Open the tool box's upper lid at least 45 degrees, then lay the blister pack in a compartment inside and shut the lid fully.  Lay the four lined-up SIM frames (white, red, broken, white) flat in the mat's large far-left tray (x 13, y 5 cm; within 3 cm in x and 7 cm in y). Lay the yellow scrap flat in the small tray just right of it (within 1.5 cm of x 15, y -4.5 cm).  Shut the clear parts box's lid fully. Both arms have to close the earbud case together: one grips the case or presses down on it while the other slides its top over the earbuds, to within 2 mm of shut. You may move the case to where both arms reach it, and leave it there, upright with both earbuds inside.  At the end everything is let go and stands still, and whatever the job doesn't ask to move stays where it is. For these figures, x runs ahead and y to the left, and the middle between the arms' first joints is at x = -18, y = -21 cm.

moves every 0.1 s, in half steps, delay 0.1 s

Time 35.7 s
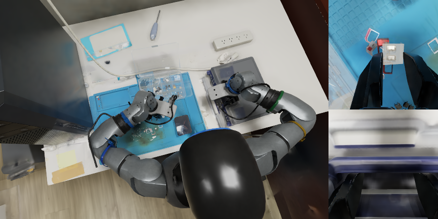C577 R560675303491600495471502596057e595618273 L499676283533594490471500404022e454630254

R502482498500500502523 L501480494
R504458499497500506523 L501456496
R506436501497500508523 L502440498
R508428503496502510523 L502438502e494454511
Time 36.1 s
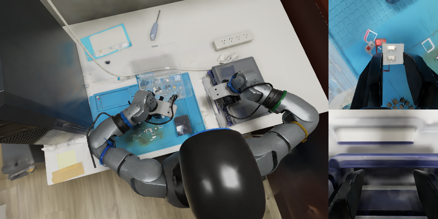C577 R561672303490599495470501595057e596616272 L499672282532594489471499404022e453628254

R511426504496502510523 L502460500e495458507
R513426504496502511523 L501484494
R519428505496500511523 L503500492
R523430506496500511523e505456481
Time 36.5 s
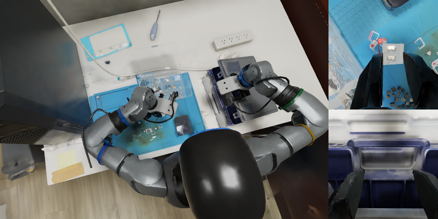C577 R563661304486599494470501595058e597610270 L499666282533594489471499404022e452623256

R529432509496500511523e503458482
R533436508496502511523 Le497480504
R535444508494500511523 Le497478504
R541444509496500511523
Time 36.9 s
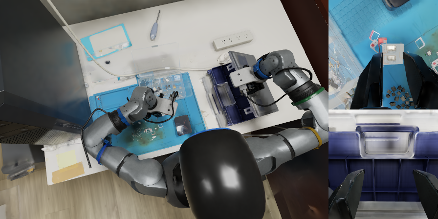C577 R569649306480598492470501595058e598602267 L499666282532594490471500404022e452621256

R543448511496502510523 L503504496
R541452511498502510523
R524476502497502508523
R515500495493504505523
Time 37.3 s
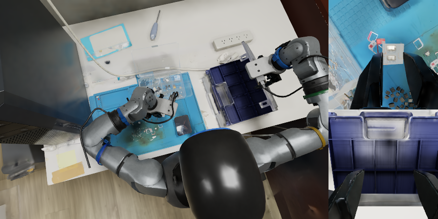C577 R575640308477597492469500595058e597598267 L499666282533594489471499404022e452620256

R507506493493504503523
R507506493494504501523
R505506493494504501523
R505506495494504501523
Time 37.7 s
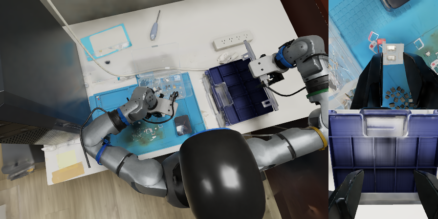C577 R576639309475596492468499595058e597596267 L499666282533594489471499404022e452620256

R505506495496504501523
R505506493496504501523
R505506495496504499523
R505504495496504499523
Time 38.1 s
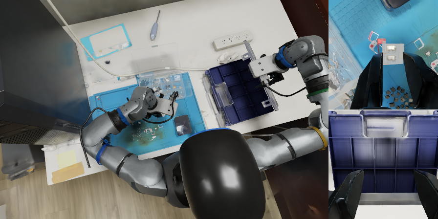C577 R576639309474596492468499595058e597596267 L499666282533594489471499404022e452620256

R505504495496504499523
R505504495496504499523
R505504495496502499523
R505504497496502499523
R503502496496502499523
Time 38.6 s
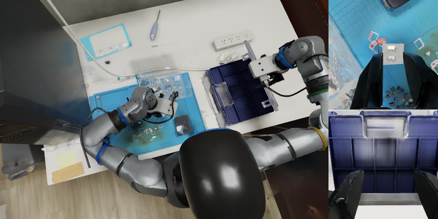C577 R576639309474596492469500595058e597596266 L499666282533594489471499404022e452620256

R503502496498502500523
R500502498498500500523
R500502498498500500523
R500500498498500500523
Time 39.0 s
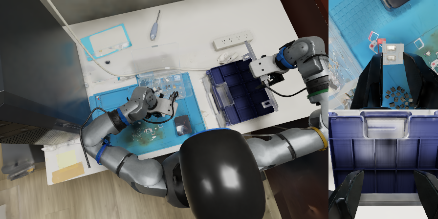C577 R576639308474596491470500595058e597596266 L499666282533594489471499404022e452620256

R500500498498500500523
R500500498498500500523 L535492500499488492490
R500500498500500500523 L569484500497476483490
R500500500500500500523 L612474499497462473490
R500500500500500500523 L630468500495452469490
R500500500500500500523 L636476499496452475490
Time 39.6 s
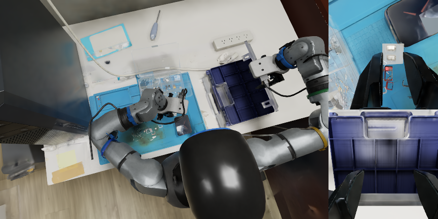C577 R576639308474596491470501595058e597596266 L514663282545589494485501401022e459624262

R500500500500500500523 L629484504497454481490
R500500500500500500523 L626492510500458490490
R500500500500500500523 L625500505495464495490
R500500500500500500523 L633502495493472493490
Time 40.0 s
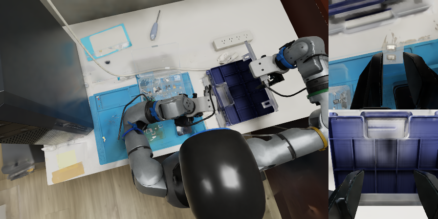C577 R576639308474596491470501595058e597596266 L541660284556582508511503401022e480632272

R500500500500500500523 L634504499495470493490
R500500500500500500523 L606510508499474496490
R500500500500500500523 L581516510499478496490e556484495
R500500500500500500523 L550530515502486498490e522484502
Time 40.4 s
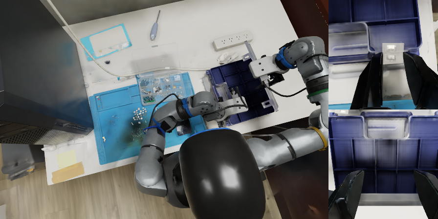C577 R576639308474596491470501595058e597596266 L563660283558580515525499403022e500633272

R500500500500500500523 L538538505
R500500500500500500523 L529542497
R500500500500500500523 L522542500
R500500500500500500523 L515528496502502500514
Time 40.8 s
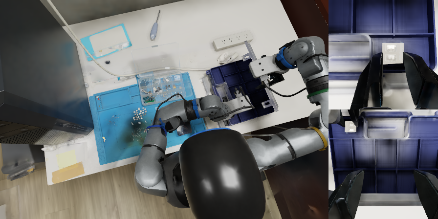C577 R576639308474596491470501595058e597596266 L568666286557580518531500405022e503632272

R500500500500500500523 L509514495502502498514
R500500500500500500523 L505504493500502498509
R500500500500500500523 L505500495
R500500500500500500523 L503500496
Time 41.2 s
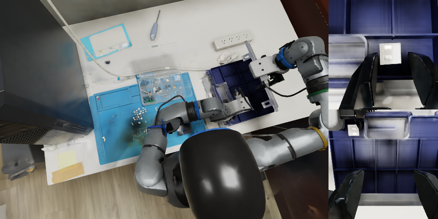C577 R576639308474596491470501595058e597596266 L570669285558580518530499405034e503633272

R500500500500500500523 L503500496
R500500500500500500523 L503500496
R500500500500500500523 L503498496
R500500500500500500523 L503498496
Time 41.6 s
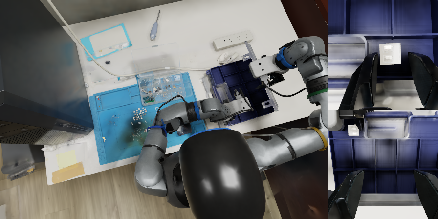C577 R576639308474596491470501595058e597596266 L570669285558579518530500405034e503633272

R500500500500500500523 L503500496
R500500500500500500523
R500500500500500500523
R500500500500500500523
R500500500500500500523
R500500500500500500523 L489474496
R500500500500500500523 L477448494
R483516495501500496523 L447446491498502502500
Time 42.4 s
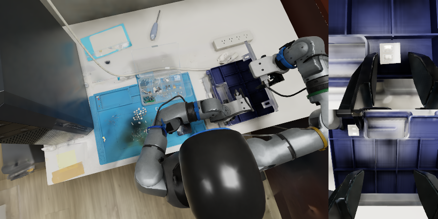C577 R576639308474596491470501595058e597596266 L569667285558579519530501405034e502633272

R465534490501500494523 L420458492497502504500
R454550486504500490523 L392478491497500506500
R453556488504500489523 L381486485495502507500e393490508
R457560489506500489523 L373490484495504507500e374470502
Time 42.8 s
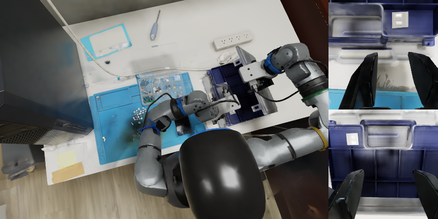C577 R571645306477597490470503595058e597597267 L553662285555581520533501405034e492634272

R461562493506500489523 L373494482495504507500
R466564496508500491523 L382500469493506505500
R468564498510500492523 L381502473495504507500
R476564500510500492523 L383510470496504510488
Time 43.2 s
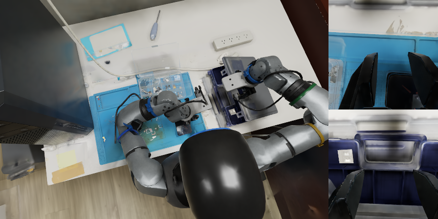C577 R565656303483598490470504595057e596599269 L532662284550585518533501406034e472630271

R479564502510498492523 L384520468498502512488
R483552505509498493523 L384528464499500516493
R488542508509498493523 L389532462501500516500
R490534510509498495523 L416524471502500513500
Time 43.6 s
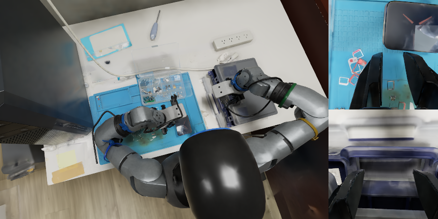C577 R562668302489599492472505596058e594604274 L510666276544589512532497405023e456631257

R490530510509496497523 L441518480503502509500
R490516510508496499523 L476510488e480466464
R490504510508496501523 L489504496e491478484
R490500508506496503523 L498502500
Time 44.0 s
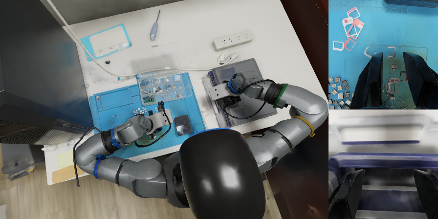C577 R561674301492599493472505596058e593607276 L498670271538591513533500405023e447624244

R490500508506496503523 L496504497
R490500508506496503523 L494502499
R490500508506496503523 L492502501
R490500508506496503523 L494502501
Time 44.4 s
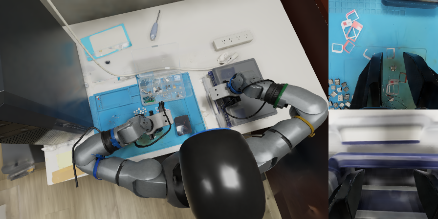C577 R561674301493599493472505596058e593607276 L498670271539591513532500405023e447623244

R490500508506496503523
R490500508506496503523
R490500508508496503523
R490500508506496503523
R490500508506496503523
R490500508506496503523
R490500508506496503523 L500520498
R490500508508496503523 L501542496
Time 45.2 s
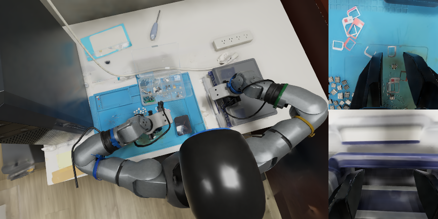C577 R561674301493599493472505596058e593607276 L497670271538592513533499406023e447623243

R490500508508496503523 L500544500
R490500508506496503523 L501532504
R495500505504498501523 L501516506
R500500500500500500523 L501506504
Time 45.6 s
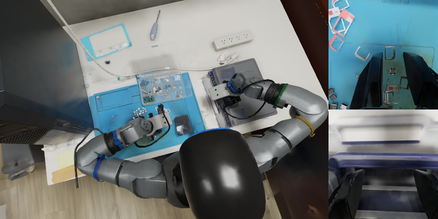C577 R561674301493599493472505596058e593607276 L497677270539591512533498406023e447625242

R498500500500500500496 L500504500500498502478
L498504500500498502478
L499504494498500502491
R491496507504496503500 L499504494498500500491
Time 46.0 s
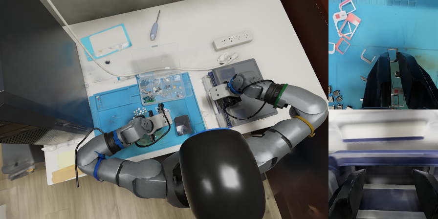C577 R563674301494599491474507596055e593607276 L497677272538591514533501406010e447626242

R488496508504496503500 L499504494498500500491
R491496507504496503500 L499504494
R491462507506496503486 L499482494
R493430507510498504486 L499460494
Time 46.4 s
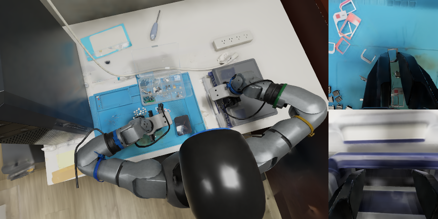C577 R562674301494599491473507596052e593607276 L497677272538591514534500406010e447625242

R493416503508500503492 L501462496
R492422499506500503500 L504478501
R494452501 L502494502
R496478501 L501494504e499488506
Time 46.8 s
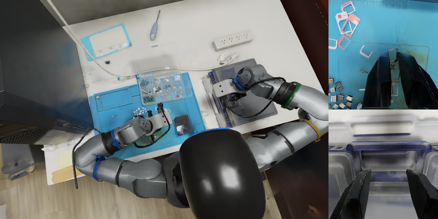C577 R562661301493600495473503596042e594601272 L497673270538592512534499406010e447624242

R495494503 L503494505e499488506
R495494503 L504498503
R497494504
R497494506
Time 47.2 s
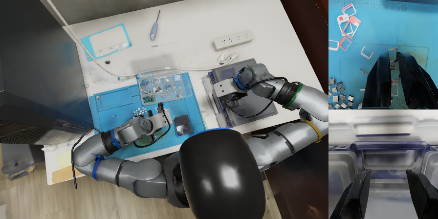C577 R562660301493600495473503596042e595600272 L497672271538591513533499406010e447622243

R497496504
R499498504
hold
hold
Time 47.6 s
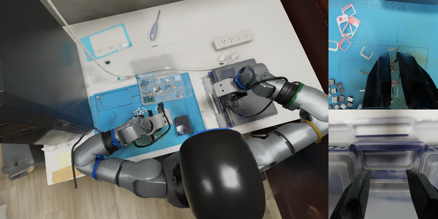C577 R561660301493600496473502596042e595600272 L498672271539591513533499406010e447622243

hold
hold
L473500518500490502491
L448500534500480500491
L415500558500468500491
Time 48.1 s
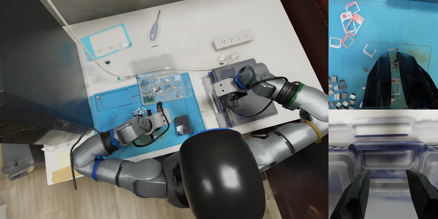C577 R561659301493600496473502596042e595600272 L495672272537592514537499407010e446621242

L401500570500462498491
L389498580502458500491
L383500579502456500491
L383498579502456500491
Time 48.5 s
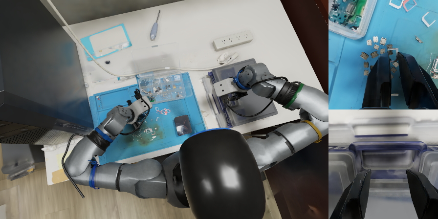C577 R561659301493600496473502596042e595600272 L477673284533592522558498418010e445617238

L381498579502456500491
L406502563502466502491
L427508544500474502491
L461518524500486502491
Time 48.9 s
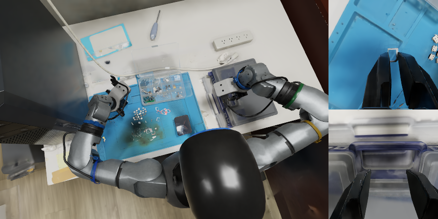C577 R561659301493600496473502596042e595600272 L460674297527592529575499434010e446619241

L481524515502492502491
L493516507502498502515
L495506505502498500515
L498502502500500500511
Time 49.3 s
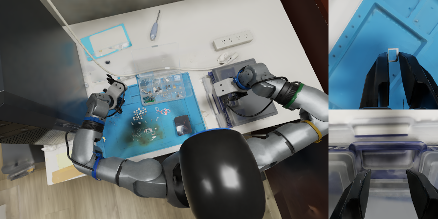C577 R561659301493600496473502596042e595600272 L456677300525592531578500438017e447621244

L503502496
L503502496
L503502496
L503502496
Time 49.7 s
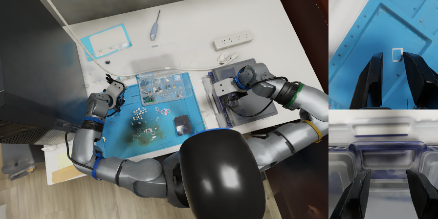C577 R561659301493600496473502596042e595600272 L455677300524592532578501438023e447621244

L503502496
L503502496
L503502496
L504502499
L502502498
L506484491500504500500
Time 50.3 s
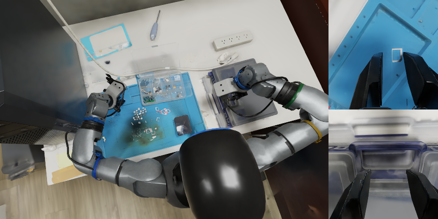C577 R561659301493600496473502596042e595600272 L456677300524592531578501437023e447621243

L507468485500510500500
L534468465500534500500
L558474455502554500500
L579478453508574501500
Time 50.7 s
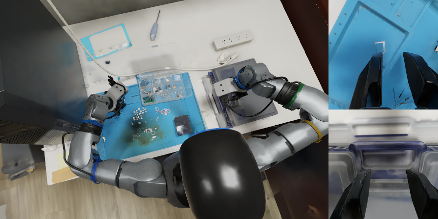C577 R561659301493600496473502596042e595600272 L458674295528592526573497432023e446619241

L587480452508582501500
L593486455508586501500
L596490462508586501500
L597492470508584501500
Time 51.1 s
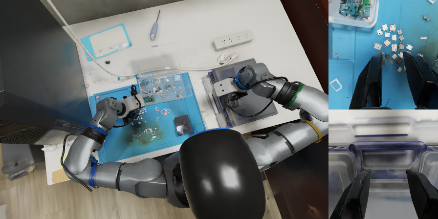C577 R561659301493600496473502596042e595600272 L476672283540591507528495404023e445617239

L596494476508584501500
L576498483508568501500e515532541
L555500489508552501500e514528535
L526496502510526502500
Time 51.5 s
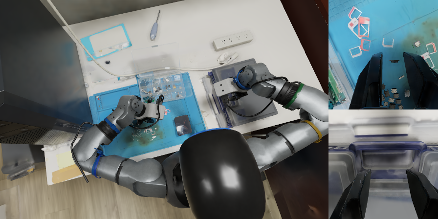C577 R561659301493600496473502596042e595600272 L492672277541591488481495402023e447621246

L510492512510510500500
L502492513508502499500
L502492513508502499500
L502492513508500499500
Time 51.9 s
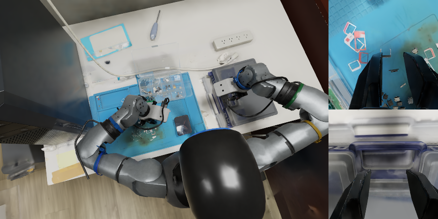C577 R561659301493600496473502596042e595600272 L494672276539591485474496404023e448623248

L502494513508500499500
L502494511506500499500
L501496508
L499498506
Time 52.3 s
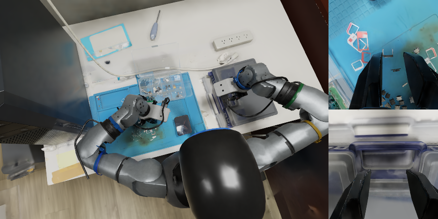C577 R561659301493600496473502596042e595600272 L495671277539591487473498404023e448623248

hold
hold
hold
hold
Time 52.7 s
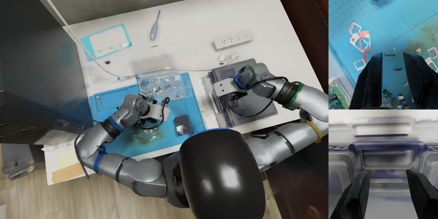C577 R561659301493600496473502596042e595600272 L495671277539591488473499404023e448623248

L500520502
L499538504
L500544500
L501538496
L501522496
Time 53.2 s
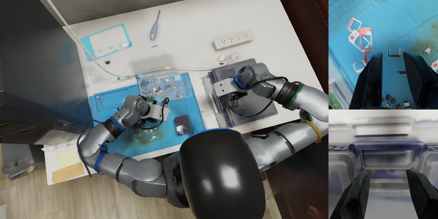C577 R561659301493600496473502596042e595600272 L494676278539591489474500403023e449625248

L501512494
L501506494498500500483
L501506494498498500483
L501506492496500501493
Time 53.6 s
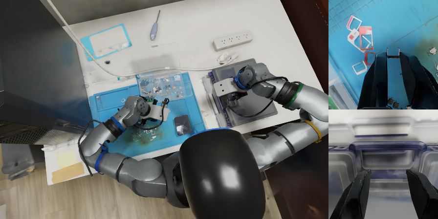C577 R561659301493600496473502596042e595600272 L494677279540591490474501404014e449626248

L501506492496500501494
L501506492496500501494
L501506492498500500494
L501484492
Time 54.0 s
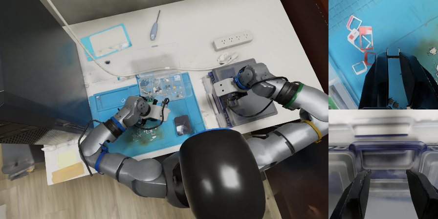C577 R561659301493600496473502596042e595600272 L494677279539591490474500403014e449626248

L501460494
L503464496
L504476503
L504490501
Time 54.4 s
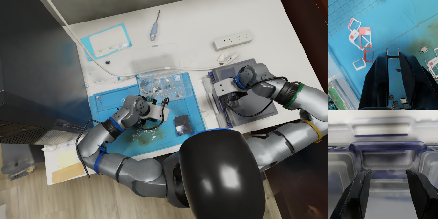C577 R561659301493600496473502596042e595600272 L494674278539592489474499403014e449624248

L502492502
L502494502
L501494504
L504494503
